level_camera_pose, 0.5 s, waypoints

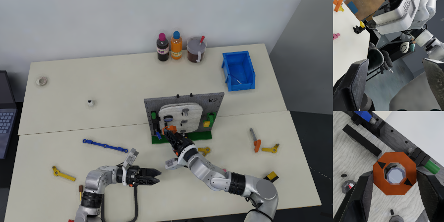R -3 800 310, -54 28 79, -60 -79 -13, 47. L -50 838 169, 100 -2 -6, -5 -84 -54, 61. Camera 1017, -2 90 44, 100 2 0
R499700328446528579440421487047 L488710292600498494495416446061

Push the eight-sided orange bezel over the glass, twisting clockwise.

R499697332450528582443418493034 L488710292600498494495416446062
